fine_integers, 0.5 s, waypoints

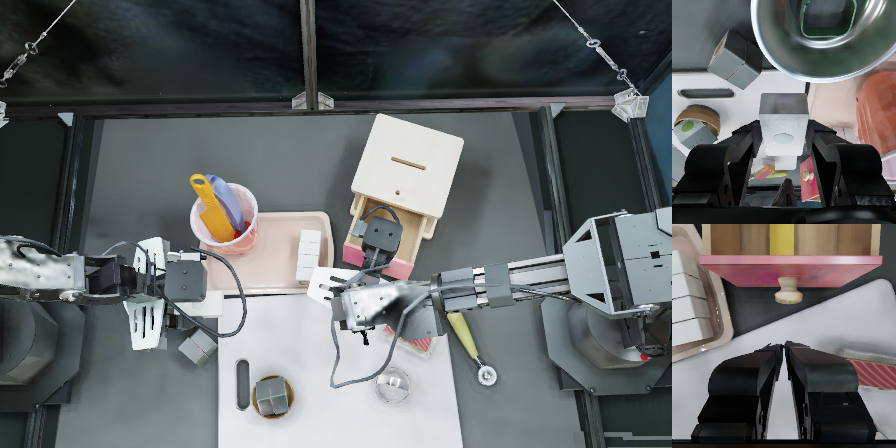R 54 -77 80, 32 -10 -94, -34 -94 -1, 0. L 39 174 103, 3 -52 -85, 100 3 1, 36. Camera -170 -17 995, 35 -2 -94, -3 -100 1
5381,-7747,8020,30040,-5222,5296,0,3858,17368,10347,18790,19272,-5152,3562

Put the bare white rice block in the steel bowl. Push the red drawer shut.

9687,-9711,6085,29749,-5400,5370,0,5712,23506,9197,19107,19389,-5009,2000
